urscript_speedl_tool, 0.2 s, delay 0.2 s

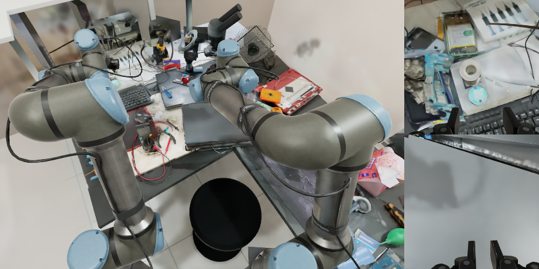R 105 835 719, 3 100 3, 91 -4 41, 20. L -429 800 905, -10 86 49, 98 0 20, 52. Camera 965, 1 83 56, 100 -2 0

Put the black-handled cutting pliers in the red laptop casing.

speedl(in_tool([0.054, -0.230, -0.005, 0.07, 0.09, -0.65]), a=5) # right
rq_move(198) # right
speedl(in_tool([0.000, 0.000, 0.000, 0.00, 0.00, 0.00]), a=5) # left
rq_move(103) # left
